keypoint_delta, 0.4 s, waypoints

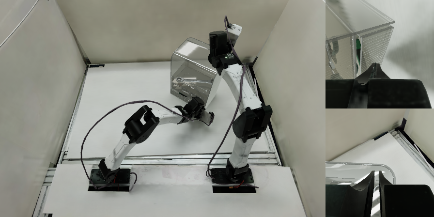R 286 610 698, 50 32 80, 84 5 -54, 7. L 165 919 582, 49 64 59, -23 75 -62, 0. Camera 956, -2 85 53, 100 3 0

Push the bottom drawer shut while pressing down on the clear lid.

R500509497499512496493510502 L508499520503502495503502496
